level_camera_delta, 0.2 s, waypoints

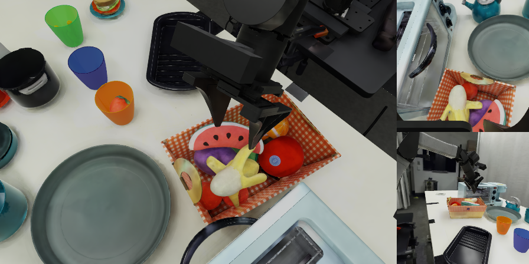R 61 368 191, -33 75 -57, -71 20 67, 62. Camera 556, 1 89 46, 100 -1 0

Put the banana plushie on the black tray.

R511529493506498490501
